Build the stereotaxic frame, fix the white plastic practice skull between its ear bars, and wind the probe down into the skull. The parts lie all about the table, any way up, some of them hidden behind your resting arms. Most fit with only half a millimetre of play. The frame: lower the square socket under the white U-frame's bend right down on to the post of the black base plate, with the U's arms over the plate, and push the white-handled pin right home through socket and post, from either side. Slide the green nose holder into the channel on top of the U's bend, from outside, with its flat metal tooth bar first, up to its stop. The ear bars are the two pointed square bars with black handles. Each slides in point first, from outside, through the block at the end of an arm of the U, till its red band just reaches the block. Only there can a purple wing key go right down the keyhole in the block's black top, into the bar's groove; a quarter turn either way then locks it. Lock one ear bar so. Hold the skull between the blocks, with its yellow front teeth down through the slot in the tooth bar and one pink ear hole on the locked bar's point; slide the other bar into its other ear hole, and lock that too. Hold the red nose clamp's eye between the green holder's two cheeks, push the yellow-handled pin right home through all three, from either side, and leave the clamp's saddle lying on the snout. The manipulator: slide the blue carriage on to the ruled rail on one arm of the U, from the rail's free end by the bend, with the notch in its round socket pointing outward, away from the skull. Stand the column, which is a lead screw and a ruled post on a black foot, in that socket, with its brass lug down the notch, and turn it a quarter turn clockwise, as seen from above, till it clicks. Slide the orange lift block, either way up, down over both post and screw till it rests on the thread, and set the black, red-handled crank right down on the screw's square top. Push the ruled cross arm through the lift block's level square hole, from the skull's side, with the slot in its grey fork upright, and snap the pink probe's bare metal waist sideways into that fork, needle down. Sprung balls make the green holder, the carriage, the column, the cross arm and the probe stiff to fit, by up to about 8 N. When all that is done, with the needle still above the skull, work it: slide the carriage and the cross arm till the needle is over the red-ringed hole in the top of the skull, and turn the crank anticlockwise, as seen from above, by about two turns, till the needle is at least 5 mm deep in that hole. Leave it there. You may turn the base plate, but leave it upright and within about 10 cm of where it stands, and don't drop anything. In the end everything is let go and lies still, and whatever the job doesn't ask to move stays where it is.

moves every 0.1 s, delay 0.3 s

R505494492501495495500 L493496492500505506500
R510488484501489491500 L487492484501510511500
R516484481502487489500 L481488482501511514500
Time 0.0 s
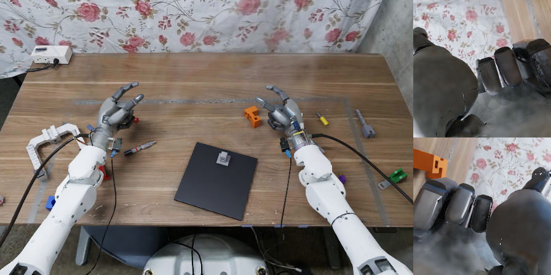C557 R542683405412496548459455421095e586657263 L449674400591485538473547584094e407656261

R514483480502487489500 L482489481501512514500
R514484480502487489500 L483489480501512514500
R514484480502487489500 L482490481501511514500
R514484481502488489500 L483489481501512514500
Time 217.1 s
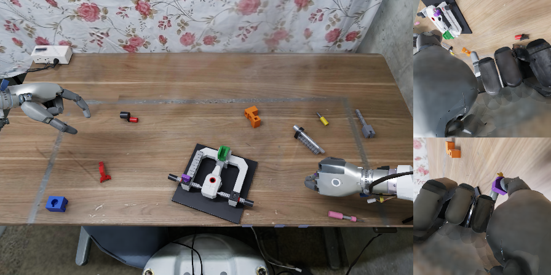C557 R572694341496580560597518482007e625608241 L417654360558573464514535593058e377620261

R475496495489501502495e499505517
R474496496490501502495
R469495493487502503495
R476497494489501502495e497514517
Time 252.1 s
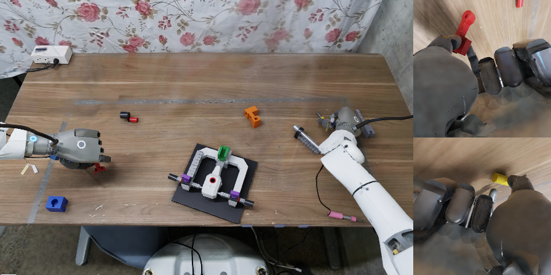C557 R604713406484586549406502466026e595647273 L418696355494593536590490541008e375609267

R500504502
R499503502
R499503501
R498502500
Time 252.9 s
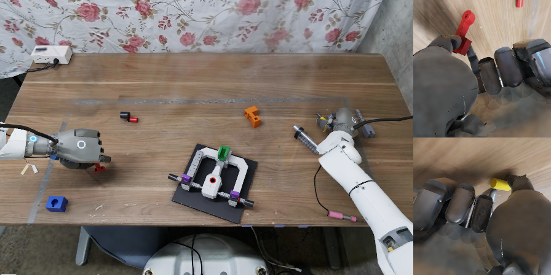C557 R604715407484586549406502466026e594648274 L418696355494593536590490541008e375609267

R500502499500500500491
R500502499500500500491
R500502499
hold
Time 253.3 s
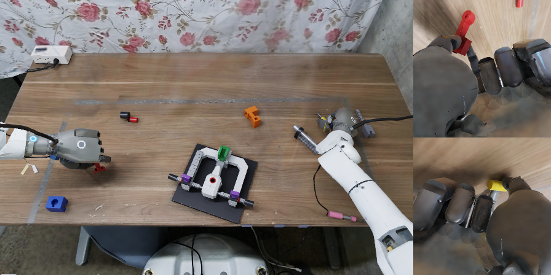C557 R603715407484586549406502466011e593648275 L418696355494593536590490541008e375609267

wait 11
R499498499
R499494499
R500485500
R502475501
R503460504
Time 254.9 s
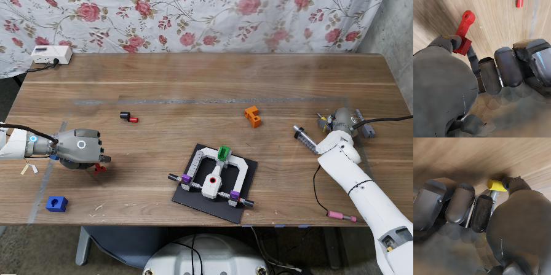C557 R603715407484586548406502466011e594647274 L418696355494593536590490541008e375609267

R502451506
R501464506
R500480506
R501491504
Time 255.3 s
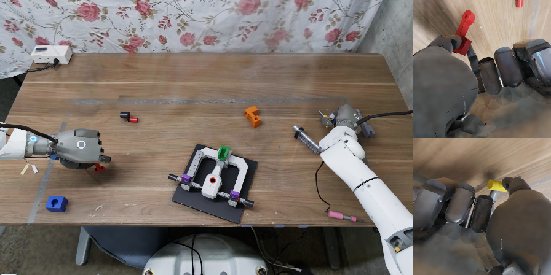C557 R603706406484587546406501467011e597646273 L418696355494593536590490541008e375609267

R502492504
R502491504
R502491504
R502493504
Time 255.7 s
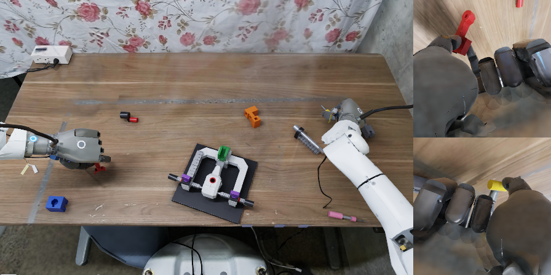C557 R603703406484587547406501466011e598645273 L418696355494593536590490541008e375609267

R501495503
R501497502
R501498501
hold
hold
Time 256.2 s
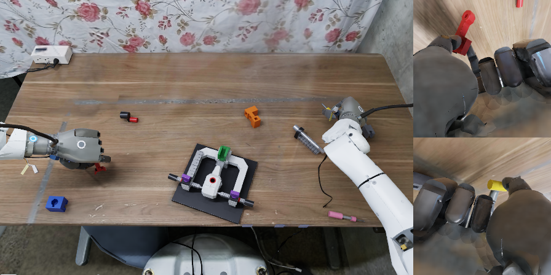C557 R603701407484586548406502466011e599644273 L418696355494593536590490541008e375609267

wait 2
R490496493497497503491 L514493499500503499494
R481491487494494507491 L527487499501506499494
R477489484494493508491 L536483499501508499494
R476491483494492508491 L536485498501509499494
R474494482493492508491 L536487499501509499494
R476494483493493507491 L536488499501509500494
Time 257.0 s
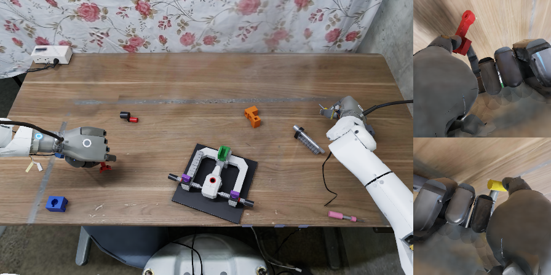C557 R598698403475587542408493461011e602641272 L426692355497593537593489536008e375609269

R475495484493493507491 L536488499502509500494
R476496483493493507491 L537489499502509499494e508512512
R476495483493493508491 L536490498501508499494e510512513
R476495484493493508491 L537490498501508499494
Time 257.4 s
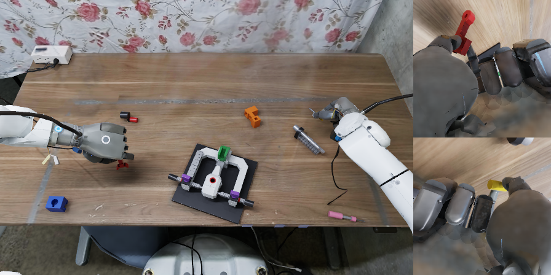C557 R588695396462588529415479452011e607637270 L441687354502592538596488524008e378612273

R476496484492493507491 L536491498502509499494
R476496484492493507491 L537492498501509499494
R476497484492493507491 L537494497501509500494
R476499483492493507491 L536495498501509500494
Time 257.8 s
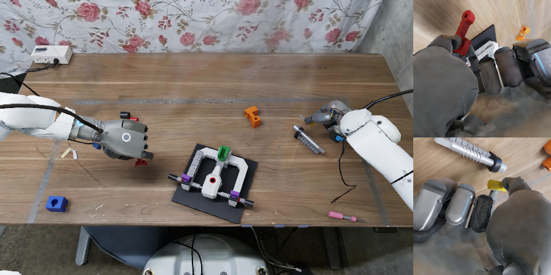C557 R578693389450585516423464447011e611632270 L455683354508591540598487512008e382615280

R475498483492493507491 L536495497501509499494
R475499483492493507491e505487506 L536496498501509499494e515497521
R475500483492493506491e504487508 L536497498501509500494e516494522
R477501483492493506491 L536499497501509500494
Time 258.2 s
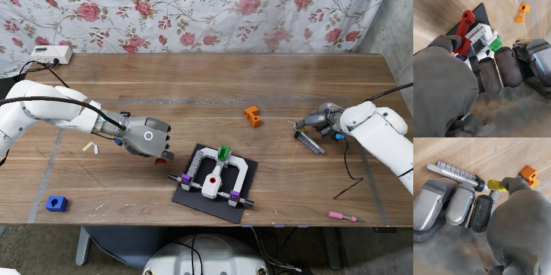C557 R568692383441580501433451445011e612628272 L470681354514591540599486499008e388618288

R475502482491493507491 L536500497500509500494
R476502483491494507491 L536500497500508500494
R475502484491494507491 L536500498501508499494
R474503483491494507491 L535502497501509499494e522493520
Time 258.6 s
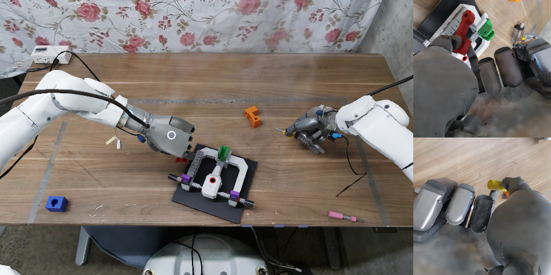C557 R558691376434574485443438445011e613625275 L485680353519590539598485486008e395617296

R474504482491493507491 L536504498501509500494e524491521
R474504482491493507491 L535505498501509501494
R472505482490493507491 L524509497500506500494
R472505482490494507491 L512510499
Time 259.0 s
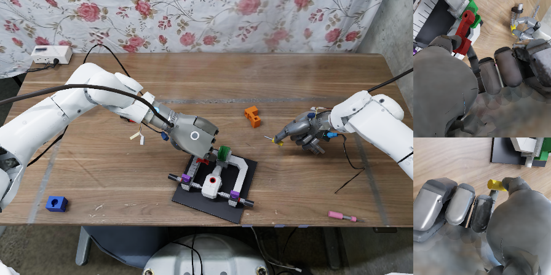C557 R549692369429564471454427449011e612624278 L500679353525589539595484474008e404617304

R476505484491495506491 L504511500500501501494
R487504491495497504491 L503506499e503496503
R489505492496498503491 L501505499e500495502
R488505491495497503491 L499506501
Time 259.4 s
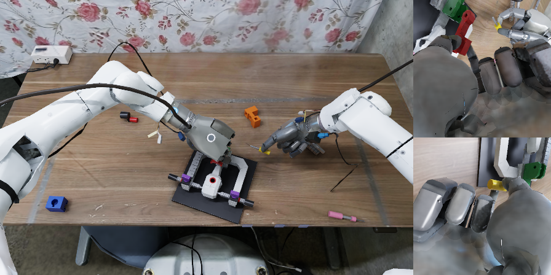C557 R539693362427553457466417456011e609624282 L507682353527588538594485469008e410616308

R486505490495497503491e496499508 L497507500
R490504493496498503491 L498505499
R493504494496498502491 L499505499
R493504494497498502491 L499505499
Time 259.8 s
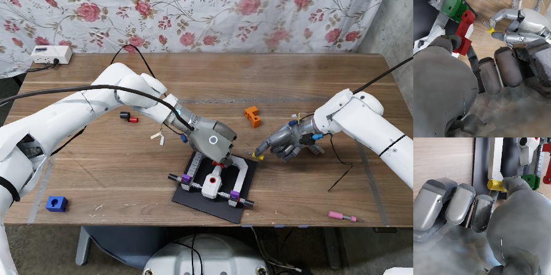C557 R534694359426547452471413460011e608625284 L508684353527588538593485468008e411615309

R492503495498498502491 L499505499
R492504494497499502491 L499504499
R492504494497499502491 L500504499
R494502496 L500503499
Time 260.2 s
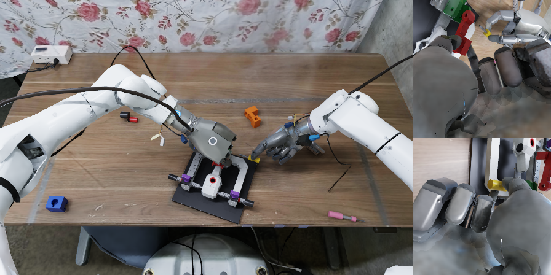C557 R532695357426544448474411462011e607625286 L508685353527588538594485468008e411616309

R497501498 L500503499
R498500498 L500502499
R498501498 L500502498
R498501498 L500502498
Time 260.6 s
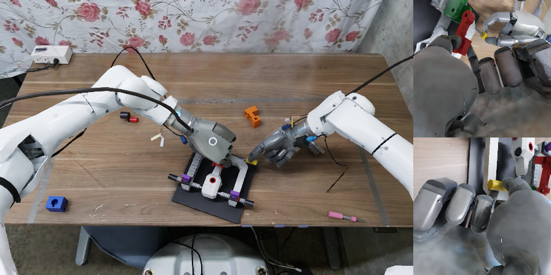C557 R531696356426542447475410464011e606625286 L508685353527588538594485468008e411616309

R498501498 L499502499
R498501498 L499501499
R499501499
R499500499
hold
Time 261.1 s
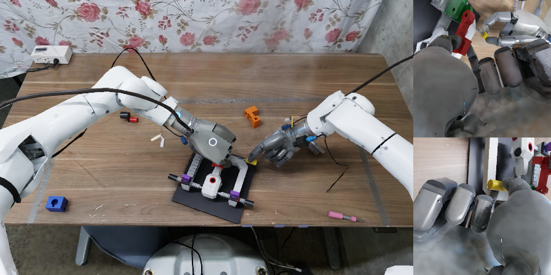C557 R530696356426541447476410464011e606625286 L508686353527589537594485468008e411616309

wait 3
R500498500
R499496500
R496499502500501499491
R495502504500502498491
R494502504
R495500504
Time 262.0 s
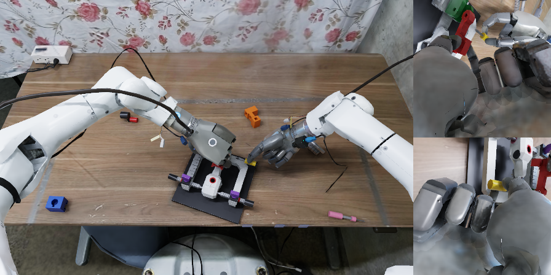C557 R530696356426541447475410465011e605626287 L507686353527589537594485468008e411616308

R495500504
R494500504
R494500504
R497500503
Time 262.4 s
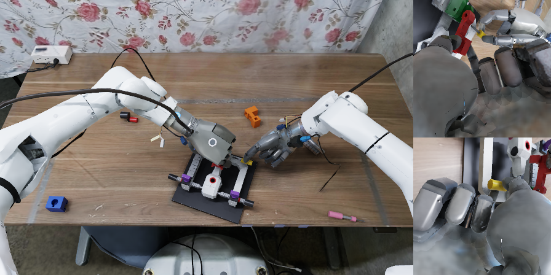C557 R527696357426542447474410465011e604627288 L507686353527589537594485468008e411616308

R501500502
R502500502
R502500501
hold
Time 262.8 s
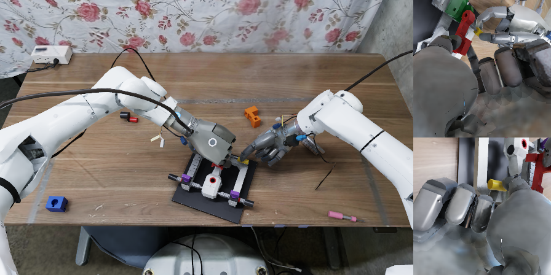C557 R525696357426542447474410465011e603627289 L507686353527589537594485468008e411616308

hold
L500501500
L500502500501500500494
L500503499502501500494
L500503499503501500494
L501502499
L500502500
L500502501
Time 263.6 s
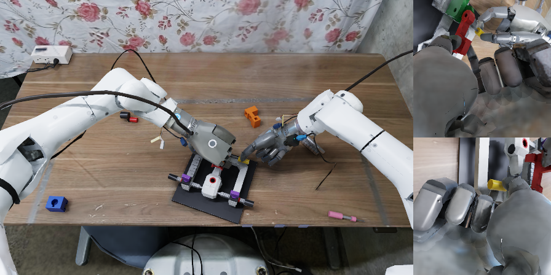C557 R525696357426542447474410465011e603627289 L508687353528588539593485467008e411617308

L500502500
L500503500
L500503501
L500503501
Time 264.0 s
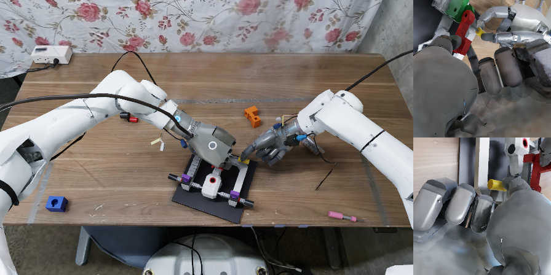C557 R525696357426542448474410465011e603627289 L508688352528587540593486467008e410617308

L500502500
hold
hold
hold
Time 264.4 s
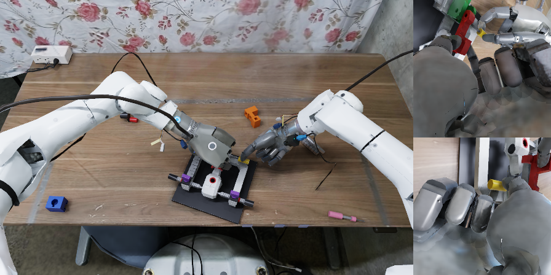C557 R525696357426542448474410465011e603627289 L507688353528587540593486467008e410617308

hold
L501503500
L500505500
L500507500
L500507500
L500505500
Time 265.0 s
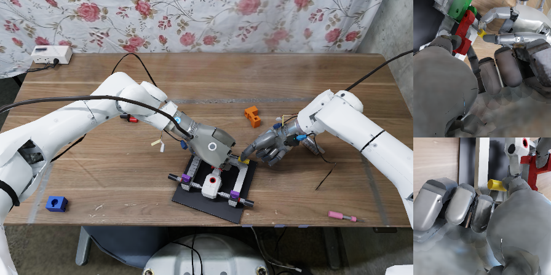C557 R525696357426542448474410465011e603627289 L507689353528587540593486467008e411618307

L500504500
L501503500
L500503500
hold
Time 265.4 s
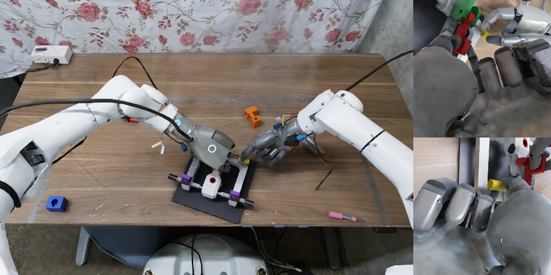C557 R525696357426542448474410465011e603627289 L507691353528587540593486467008e411618307

hold
hold
hold
R499500501
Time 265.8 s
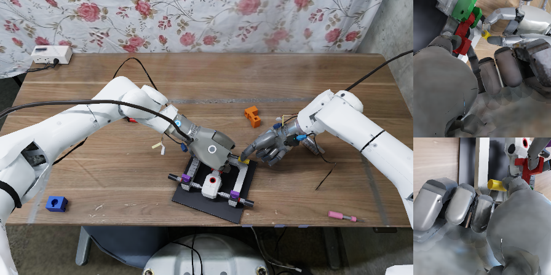C557 R525696358426542448474410465011e603627289 L507692353528587540593486467008e411619307

R498500502
R497500501
R495501500501500500491
R496501500
R495500499
R495500499
R495500500
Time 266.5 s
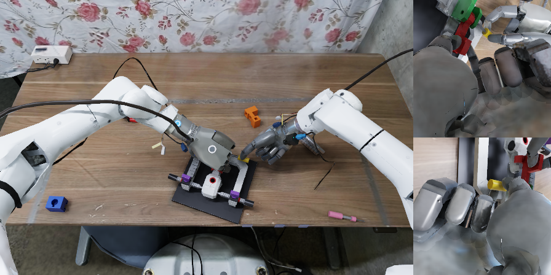C557 R525696359426544449473411464011e602627289 L507692353528587540593486467008e411619307

R496500500
R497500500
R497500501e500495504
R496500501e500495504
